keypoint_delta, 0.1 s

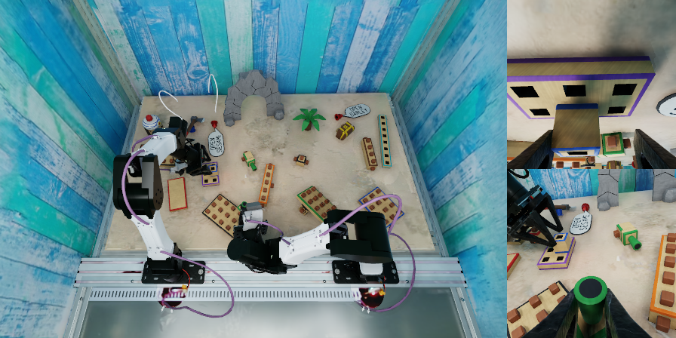R -48 827 328, -24 20 95, 97 14 21, 17. L -190 894 521, 49 87 10, -16 -3 99, 56. Camera 943, -2 87 49, 100 2 0

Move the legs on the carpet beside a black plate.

R500501500517502503483497496 L508515495502503489499499497
